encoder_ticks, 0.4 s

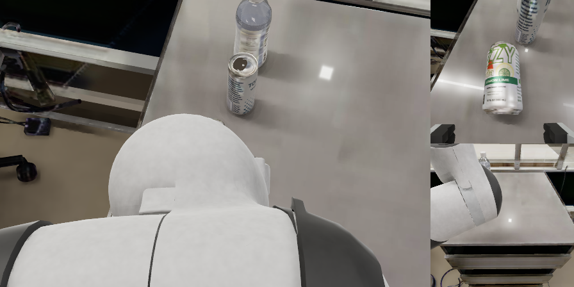R joints 22 19 -13 -153 -15 196 61, 474 102 107, 41 8 -91, 17 -99 -1, 76. Camera 132 18 907, 45 9 -89, 19 -98 0
2300,2259,1901,312,1879,4275,2745,76

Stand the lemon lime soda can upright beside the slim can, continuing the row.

2307,2281,1895,332,1881,4277,2746,78
